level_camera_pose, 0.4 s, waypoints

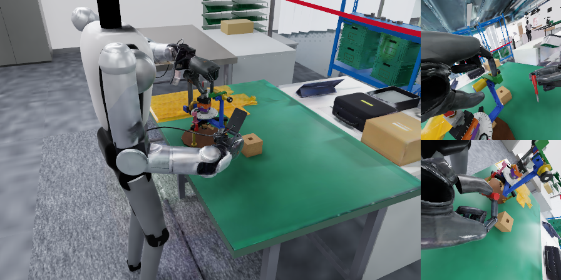R 59 598 1082, -35 -1 94, 86 40 32, 11, tips 60 135 56, 40 126 139, 26 100 68, 2 107 72, -20 113 68. L -12 499 1222, 31 91 -27, -57 41 72, 41, tips 54 -121 96, 5 -137 150, -8 -97 68, -29 -99 69, -49 -97 67. Camera 768, 0 51 86, 100 0 0
R515649520465499594586540532011t500500500i500500500m500500500r500500500l500500500 L497625556531591473443541572041t500500500i500500500m500500500r500500500l500500500

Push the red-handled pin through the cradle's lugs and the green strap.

R516647523471485594584544533000 L497625556532591473443541572045i500501500
